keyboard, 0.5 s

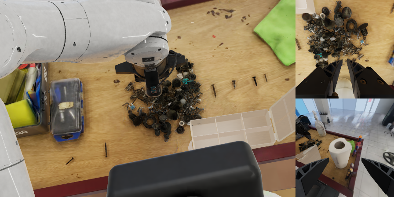R 354 637 317, -41 58 71, 86 -2 51, 89. L -123 815 416, -9 99 14, -99 -7 -13, 22. Camera 869, -15 90 40, 99 16 0

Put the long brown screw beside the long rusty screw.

L> a100 f6 s116 k6 e1 l3
